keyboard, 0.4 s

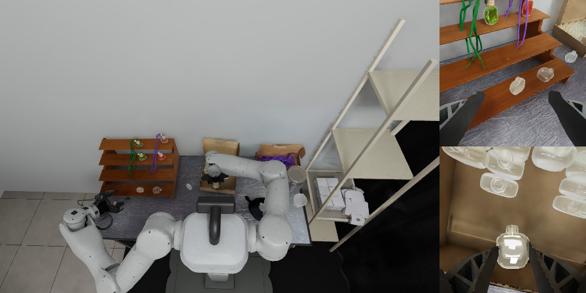R -45 1270 559, 1 100 -1, 99 0 13, 35. L -527 1134 440, 42 58 70, 87 -2 -50, 82. Camera 1308, -1 84 54, 100 2 0

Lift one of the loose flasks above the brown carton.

R> r16 x11
